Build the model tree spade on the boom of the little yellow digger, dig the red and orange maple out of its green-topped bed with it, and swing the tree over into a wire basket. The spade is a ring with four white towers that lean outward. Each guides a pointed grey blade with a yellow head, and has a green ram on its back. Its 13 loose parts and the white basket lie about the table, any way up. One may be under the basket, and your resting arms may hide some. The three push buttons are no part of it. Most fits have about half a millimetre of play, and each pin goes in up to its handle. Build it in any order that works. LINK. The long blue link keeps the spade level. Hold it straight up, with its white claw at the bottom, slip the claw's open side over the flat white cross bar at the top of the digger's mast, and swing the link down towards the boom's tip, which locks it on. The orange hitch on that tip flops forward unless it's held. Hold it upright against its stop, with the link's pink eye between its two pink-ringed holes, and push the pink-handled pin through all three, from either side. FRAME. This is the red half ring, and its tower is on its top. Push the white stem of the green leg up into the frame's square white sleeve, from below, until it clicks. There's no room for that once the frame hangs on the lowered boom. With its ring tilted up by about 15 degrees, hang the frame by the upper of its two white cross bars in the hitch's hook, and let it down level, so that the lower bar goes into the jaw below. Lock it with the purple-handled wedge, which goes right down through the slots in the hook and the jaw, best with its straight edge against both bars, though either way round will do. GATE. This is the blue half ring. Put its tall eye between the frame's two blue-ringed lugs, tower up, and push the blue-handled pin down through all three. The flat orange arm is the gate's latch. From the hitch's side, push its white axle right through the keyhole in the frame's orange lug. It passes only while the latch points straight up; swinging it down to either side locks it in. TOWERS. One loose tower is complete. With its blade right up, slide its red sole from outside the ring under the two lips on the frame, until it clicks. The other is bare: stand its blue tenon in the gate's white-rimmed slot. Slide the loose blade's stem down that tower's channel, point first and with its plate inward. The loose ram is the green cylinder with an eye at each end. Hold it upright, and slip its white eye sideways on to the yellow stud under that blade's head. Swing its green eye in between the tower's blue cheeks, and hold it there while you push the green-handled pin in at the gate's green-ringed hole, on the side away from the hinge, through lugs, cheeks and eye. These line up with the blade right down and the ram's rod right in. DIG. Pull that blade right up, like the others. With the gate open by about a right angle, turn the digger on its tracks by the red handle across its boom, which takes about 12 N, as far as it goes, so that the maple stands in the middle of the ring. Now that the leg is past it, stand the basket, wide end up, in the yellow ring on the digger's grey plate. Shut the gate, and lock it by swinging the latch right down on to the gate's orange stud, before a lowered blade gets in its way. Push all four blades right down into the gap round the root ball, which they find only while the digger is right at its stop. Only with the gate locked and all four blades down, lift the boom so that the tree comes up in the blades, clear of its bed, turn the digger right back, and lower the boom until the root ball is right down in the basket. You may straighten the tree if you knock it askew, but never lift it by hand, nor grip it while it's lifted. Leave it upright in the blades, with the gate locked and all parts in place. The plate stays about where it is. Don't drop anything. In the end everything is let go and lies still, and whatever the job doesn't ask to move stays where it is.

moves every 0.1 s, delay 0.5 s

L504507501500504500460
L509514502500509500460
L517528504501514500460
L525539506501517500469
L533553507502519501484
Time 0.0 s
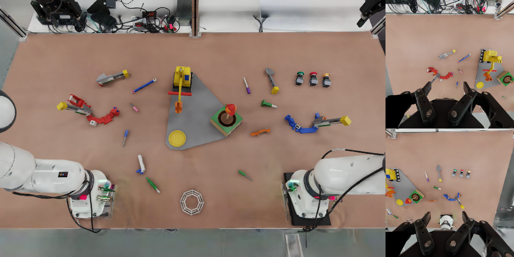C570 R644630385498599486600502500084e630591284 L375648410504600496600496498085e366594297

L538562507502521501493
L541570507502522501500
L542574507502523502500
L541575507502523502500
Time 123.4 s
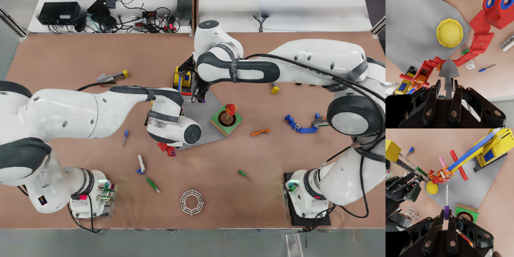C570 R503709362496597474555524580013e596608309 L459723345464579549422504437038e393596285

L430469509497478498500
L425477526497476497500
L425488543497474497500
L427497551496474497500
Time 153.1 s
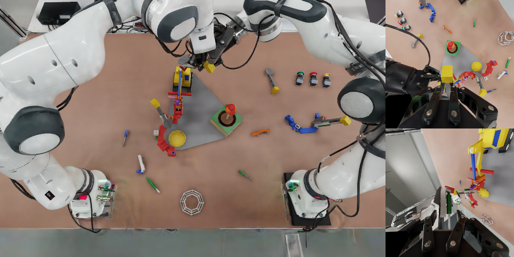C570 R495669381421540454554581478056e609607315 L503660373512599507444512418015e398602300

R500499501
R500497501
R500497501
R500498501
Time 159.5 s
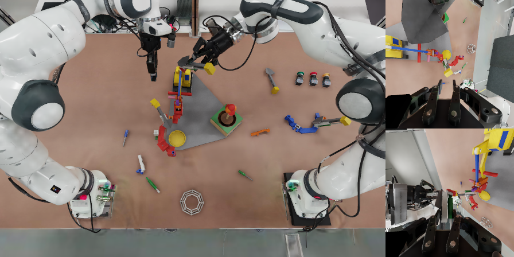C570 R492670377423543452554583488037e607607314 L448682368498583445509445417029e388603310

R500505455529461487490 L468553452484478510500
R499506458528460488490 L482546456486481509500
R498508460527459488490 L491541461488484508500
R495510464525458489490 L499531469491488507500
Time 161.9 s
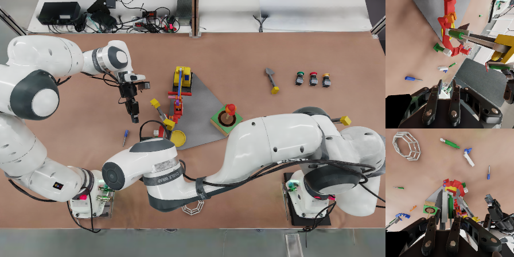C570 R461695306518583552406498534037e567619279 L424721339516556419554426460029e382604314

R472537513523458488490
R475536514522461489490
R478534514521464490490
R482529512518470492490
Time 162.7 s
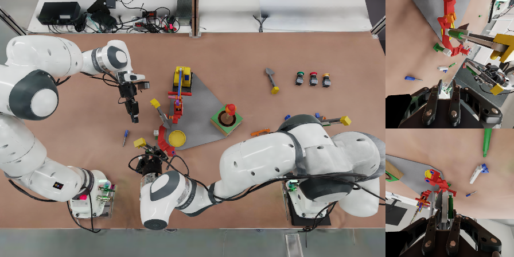C570 R445716306475557578415526454037e565621276 L424721339517556419554426460029e382604314

R499512509503496501490
R497507507502497502490
R494503505502498503490
R492500504502498504490
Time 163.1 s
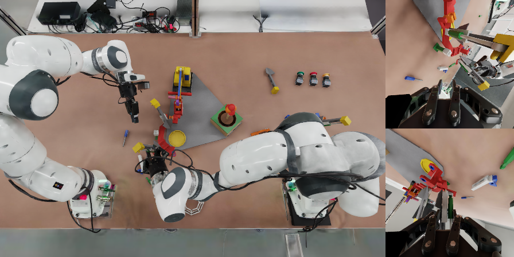C570 R444723309463551578428537442037e564622277 L424721339517556419554426460029e382604314

R492499503502498504490
R492499503501499504490
R492499503501499504490
R493500503501499503490
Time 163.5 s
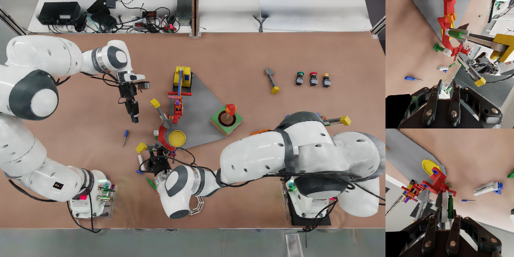C570 R446727310463550578430540441037e564622277 L424721339517556419554426460029e382604314

R494501502
R496503501
R497503499
R497501498
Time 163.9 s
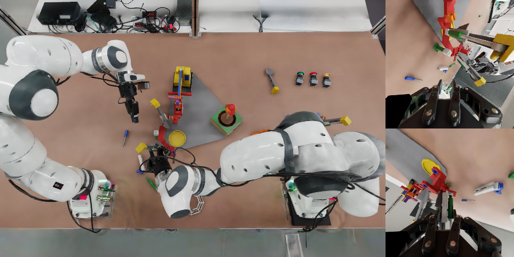C570 R445726310461549578430539441037e564622278 L424721339517556419554426460029e382604314

R497500499
R497499500
R497499501
hold
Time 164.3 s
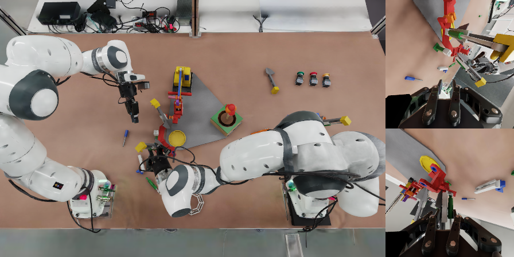C570 R445726311460548578430539440037e564622278 L424721339517556419554426460029e382604314

hold
hold
hold
hold
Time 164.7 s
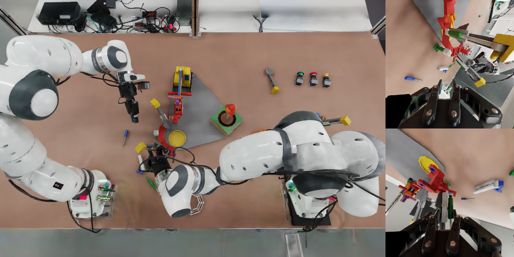C570 R444726311460548578429538440037e564622278 L424721339517556419554426460029e382604314

hold
hold
R503500500
R505501500
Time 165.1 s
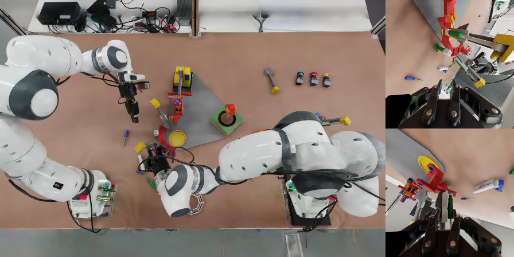C570 R444727311460548578429538440037e564623278 L424721339517556419554426460029e382604314

R506502501
R507503501
R507504501
R508505501
R508506501
R508506501
R508505501
R508504501
R508504501
R508504501
R508504501
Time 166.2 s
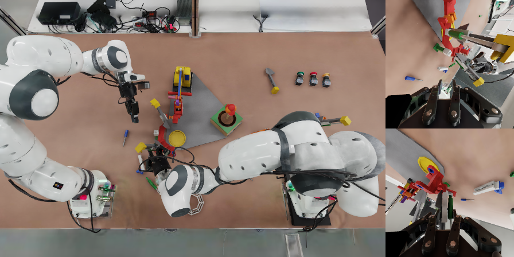C570 R444728311460548578430539440037e563623279 L424721339517556419554426460029e382604314

R508504501
R508503501
R508503501
R508503501
R508503501
R506501501
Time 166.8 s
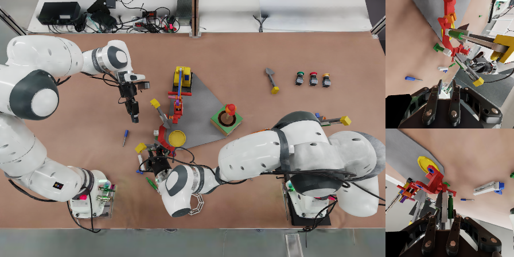C570 R444728311459548578430539440037e563623279 L424721339517556419554426460029e382604314

R505500500
R504498500
R503496499
R504496500
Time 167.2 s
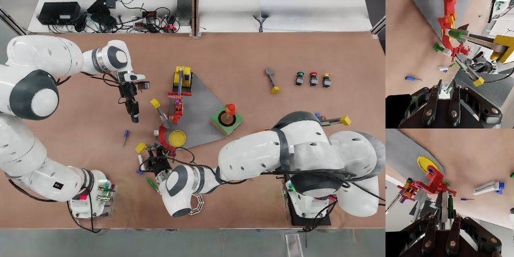C570 R444728311459547578430538440037e564623279 L424721339517556419554426460029e382604314

R505496501
R506496502
R507497503
R507497503
R507497503
R507497503
R507497503
R506497502
R505498502
R504498501
R500498499
R498498497
R496498497
R496498496
R496498497
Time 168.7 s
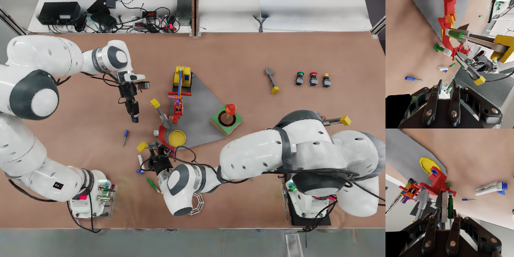C570 R446728312460547578430539441037e564622279 L424721339517556419554426460029e382604314

R496498497
R496499497
R496499498
R496499498
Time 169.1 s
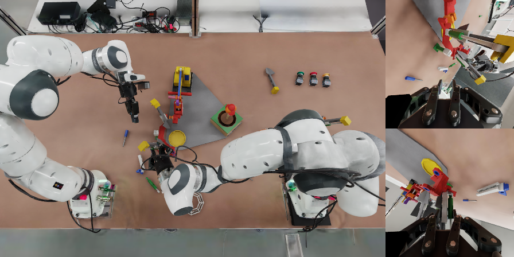C570 R447728312461548578429538441037e565622279 L424721339517556419554426460029e382604314

R496499498
R497499499
R498499501
R499500503
R500501504
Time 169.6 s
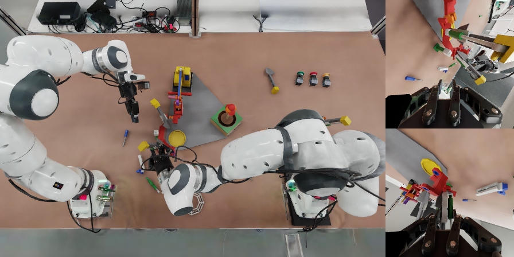C570 R447728312460548578429538440037e565622279 L424721339517556419554426460029e382604314

R500501503
hold
hold
hold
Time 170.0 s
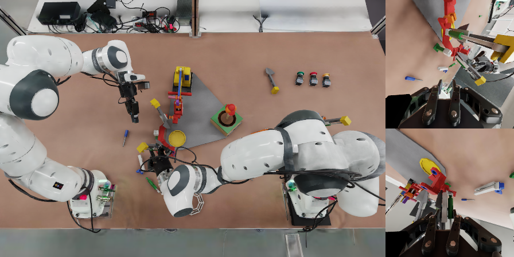C570 R446727311460548578430538440037e565622278 L424721339517556419554426460029e382604314

hold
R499503499
R499504500
R500505500
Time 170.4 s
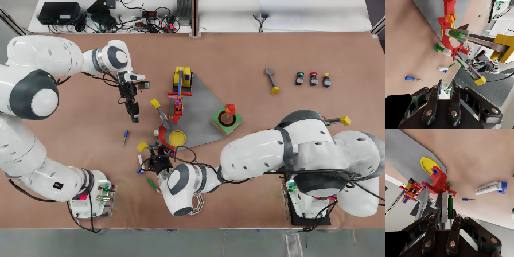C570 R446727312460548578430538440037e565622279 L424721339517556419554426460029e382604314

R500505500
R501505501
R501504502
R503504504
R504503505
R506504506
R507504506
R508504505
R510503506
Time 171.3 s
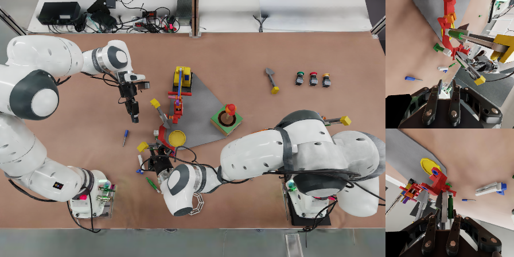C570 R446728312460548578430539440037e565622279 L424721339517556419554426460029e382604314

R511503507
R513503509
R513503509
R513503509
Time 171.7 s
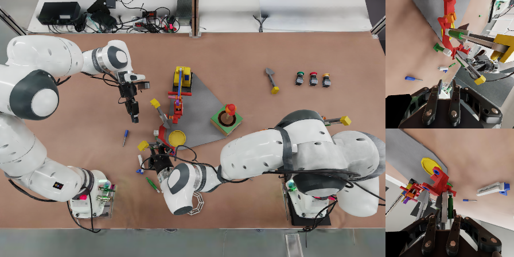C570 R447728313460548578430539441037e565622279 L424721339516556419554426460029e382604314

R513503509
R513503508
R512503508
R511503508
R508503506
R504503503
R502503500
R500503499
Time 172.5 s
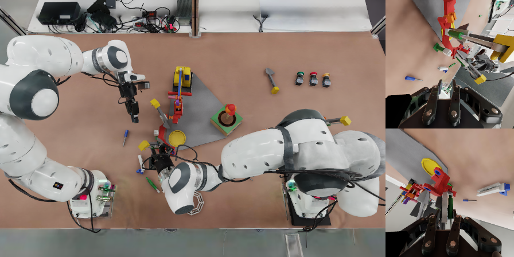C570 R448728314460548578430539440037e565621279 L424721339516556419554426460029e382604314

R499503499
R499503499
R499503499
R502502501
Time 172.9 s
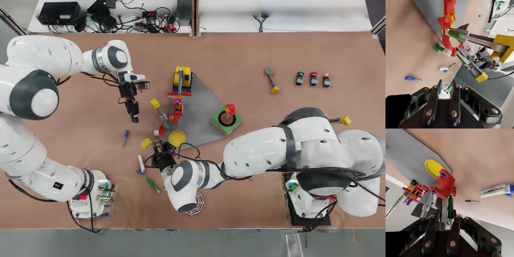C570 R450728315460548578429539441037e566620279 L424721339516556419554426460029e382604314

R504502502
R506501504
R508501506
R508501507
R508502507500501499490
R506502505
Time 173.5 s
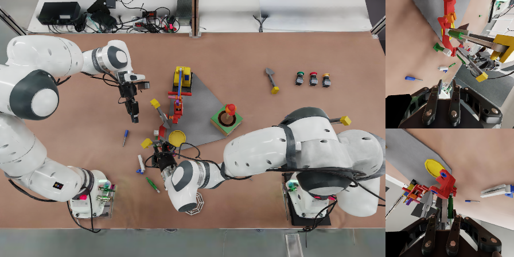C570 R450728316460547578429539441037e566620280 L424721339516556419554426460029e382604314

R505502505
R507503507501501498490
R507503507
R507503507
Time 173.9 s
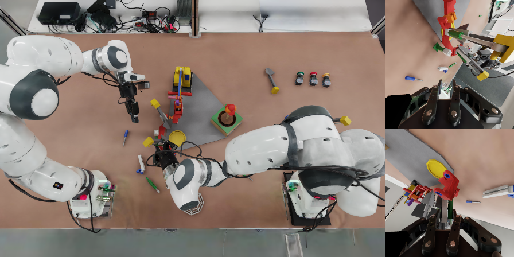C570 R452728317460548578429539441037e567619280 L424721339516556419554426460029e382604314

R507503507
R507503507
R507503507
R507503507
R507503507
R507503507
R503501504500501499490
R500500500500500500490
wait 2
R500500500500500500514
R500500500500500500512
R500500500500500500512
R500500500500500500508
R496497497
R494495495
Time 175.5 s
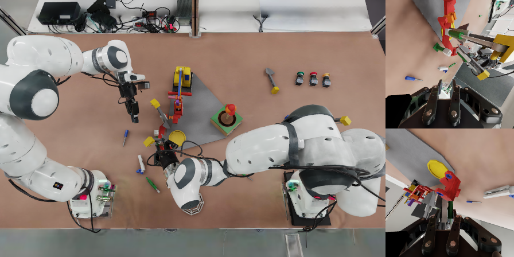C570 R452728317460548578430539440037e568618280 L424721339516556419554426460029e382604314

R494495495
R494495495
R495496496
R496497497
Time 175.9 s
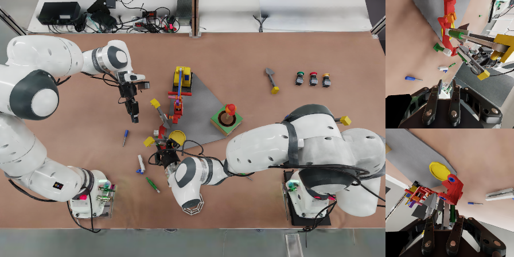C570 R454729319461548579430539441049e568618281 L424721339516556419554426460029e382604314

R497499499
hold
hold
hold
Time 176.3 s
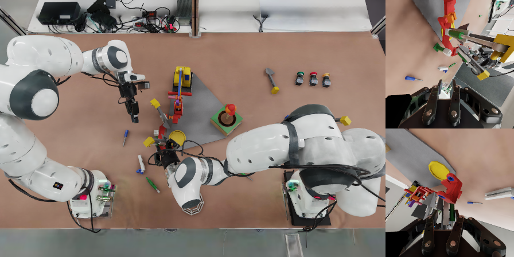C570 R453728318460548578430539440049e568618281 L424721339516556419554426460029e382604314

hold
R503497494 L499501500501503497512
R507493488 L498501501501506494512
R512488480 L496503502502511489511
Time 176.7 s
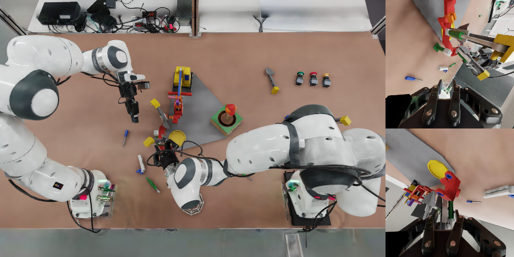C570 R452728317460548578430538440049e568618280 L424721339516556419554426460029e382604314

R518483475 L495504503502516485500
R531481479499508500500 L493508505503521480500
R541481481497514500500 L492511507503526476500
R557481492496522501500 L491514509503529472500
R569483502495528502500 L489516510503532470500
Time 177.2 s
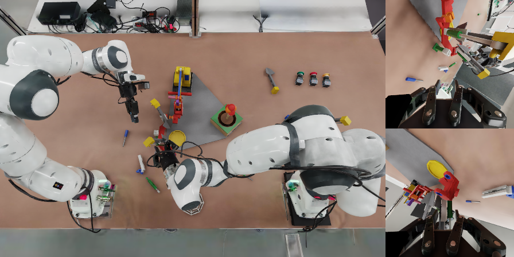C570 R452727315459548577430538439049e568617279 L423721339515556419548424457040e382604314

R584484512494533503500 L488517511503533469500
R593484517494535503500 L486518512503533468500
R599484520494536504500 L486519513503532467500
R602485521494536505500 L486520513504532467500
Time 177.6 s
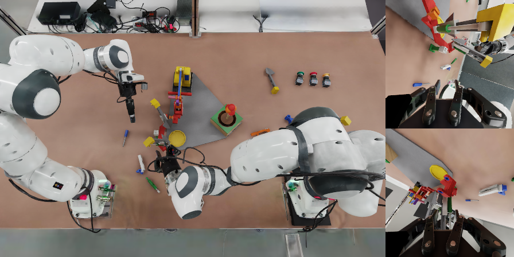C570 R458722309466549580424536446049e571614277 L420723341508557418517418445040e383605316

R604486522494536506500 L486522513504532467500
R604487523494536506500 L487523512505532467500
R604488522495536507500 L487524510505532467500
R603488522496535507500 L487525508505532467500
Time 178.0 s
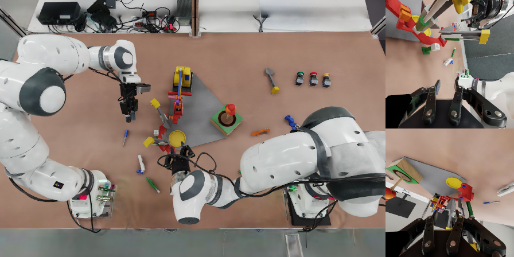C570 R477719312488552584410531468049e576609275 L416727343499557418477420445040e384607319

R603489521496535508500 L486527504505532467500
R603490520496535508500 L486528502505532467500
R603490520497536508500 L487527499505531468500
R602490520497536509500 L488525496505529470500
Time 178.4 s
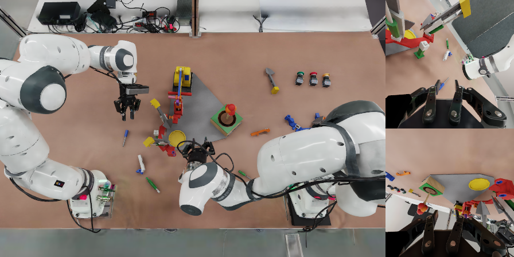C570 R507716319518558579403523506049e587601275 L410733348490562422430440461040e383608321

R601492518497536510500 L490521493505525474500
R600494517498535510500 L492518491505521478500
R599496516498535511500 L495512491504516483500e465493498
R597498514498535512500 L497508491504512487500
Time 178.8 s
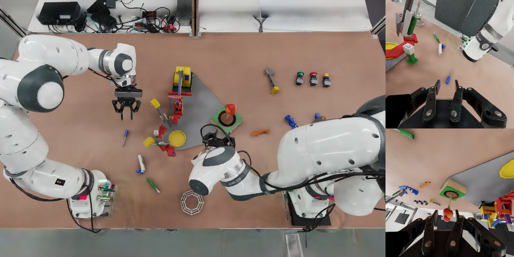C570 R534713326540562567409516539049e599596274 L405741351487568428406469488040e381608321

R595500513499536513500 L498504494503506490500
R594501513499536514500 L499503496503503494500e470498500
R593503511500536515500 L501502497502501496500
R591505510500537515500 L504503497502500497500
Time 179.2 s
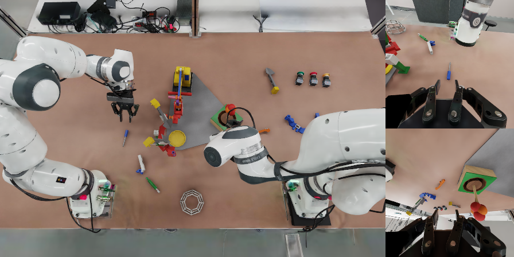C570 R561711333556566549428510568049e613591272 L403748350486573433401492512040e377608322

R590507509501537515500 L505504497
R588508508501538515500 L505505497e482503504
R586511508502538515500 L504504497e480504505
R584513508503538514500 L503502498
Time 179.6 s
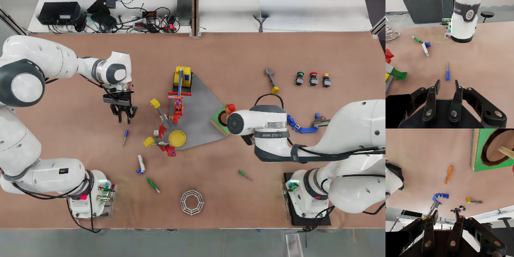C570 R589710340563572528456504590049e626590268 L401748350487574434402499518040e369608323

R582517509503539514500
R582519510504539513500
R578524509504538512500 Le485506505
R573529508504538511500 Le483506505
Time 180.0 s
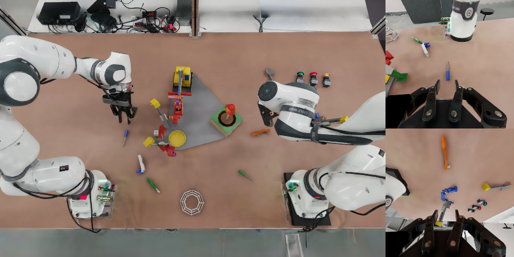C570 R617712345560579505492499600049e635590264 L402748349488575436402500519040e366608323

R560533507503533509500 L502498500
R548536506502530507500
R532532505501523505500 L497500499
R522528504500518503500 L497499499e484507505
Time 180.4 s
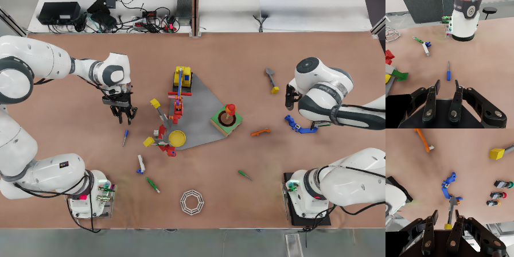C570 R642717348547587487532497595049e638590263 L402749349489576435401501517040e361609324

R512519504499512502500 L499498499e485507505
R505511503499508501500 L501498500
R501505503499505501500
R500503502500504501500
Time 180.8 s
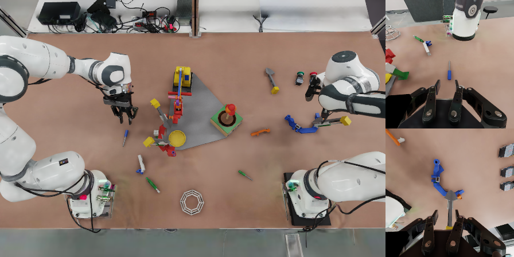C570 R659725349533592479559498581049e639590268 L403749349490576436401501516040e357610325

R499502502500503501500
R499502501500503501500 L501499502
R499502501 L500498502
R500502501 L500499501
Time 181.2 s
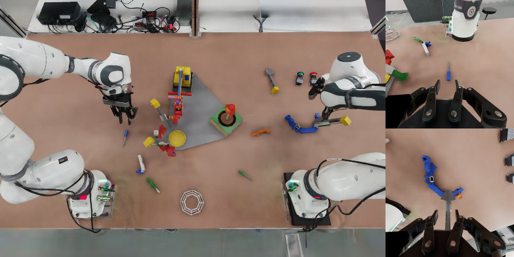C570 R663729349531592476565499576049e637590274 L402749349490576435401501517040e355611326

R500502501
hold
hold
hold
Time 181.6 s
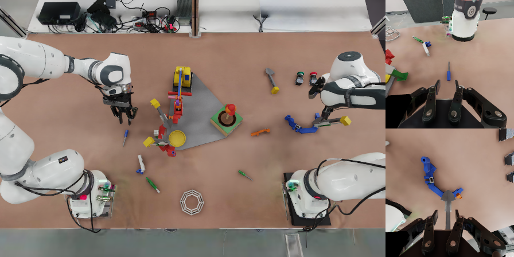C570 R662729349529592475566499575049e637590275 L402749349489576435401501517040e354612327

hold
hold
hold
R502506498 L499506495
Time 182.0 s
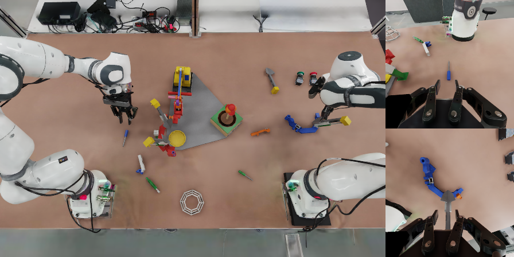C570 R662730349529592475567499574049e636590276 L402749349489576435401500517040e354612327

R504513496 L498511491
R507521494 L497518485
R508526491 L497522482500499500500e485512508
R508523490 L497521485e482512508
R508521490 L499519486
R507518491 L501517487
R507515492 L502515488
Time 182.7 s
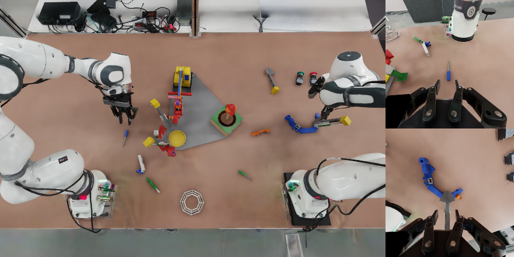C570 R663732350529592475567499574049e636590278 L402750348488575435402500517040e353613327

R507513492 L502513489e487508504
R506510493 L501509492e487507502
R506509493 L502508492
R506509493 L502508492
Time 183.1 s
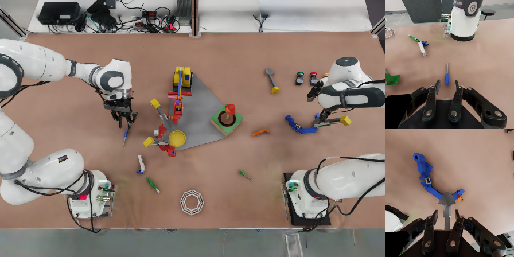C570 R664738348529592474568499574049e635591283 L400755344488574434401499517040e350616329

R506510493 L501509491
R507510493 L501509491e490506502
R506507494 L502508492e491505501
R505504494 L503506494
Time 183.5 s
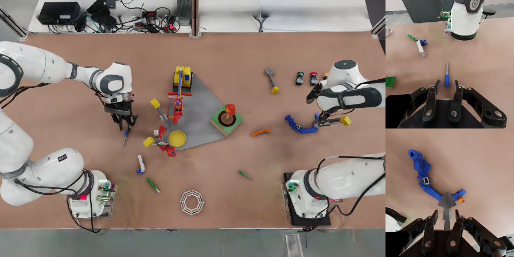C570 R665741347528592474568500573049e634592286 L400757342488575434401499517040e347618331

R504502495 L503504495
R504501495 L503503496
R504501496 L502502496
R502501495 L502502497
